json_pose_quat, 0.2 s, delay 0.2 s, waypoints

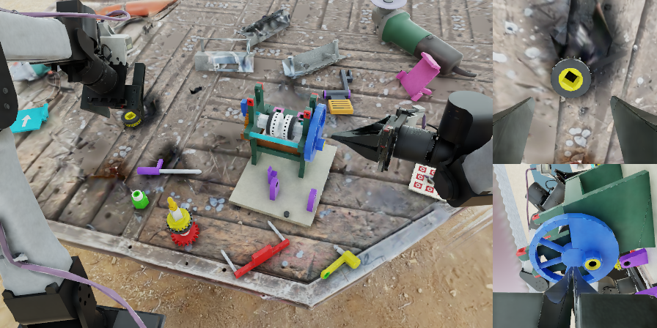R 350 -65 103, 38 92 -11, -37 4 -93, 0. L 438 396 48, 50 1 -87, 2 -100 0, 79. Camera -82 1 558, 61 15 -78, 15 -99 -8
{"right": {"position": [0.350, -0.065, 0.103], "rotation": [0.667, -0.693, 0.273, -0.010], "gripper": 0.000}, "left": {"position": [0.438, 0.396, 0.048], "rotation": [0.005, -0.966, -0.010, -0.259], "gripper": 0.079}}

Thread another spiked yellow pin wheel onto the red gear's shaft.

{"right": {"position": [0.350, -0.064, 0.103], "rotation": [0.666, -0.696, 0.270, -0.008]}, "left": {"position": [0.440, 0.394, 0.046], "rotation": [0.006, -0.966, -0.008, -0.257]}}
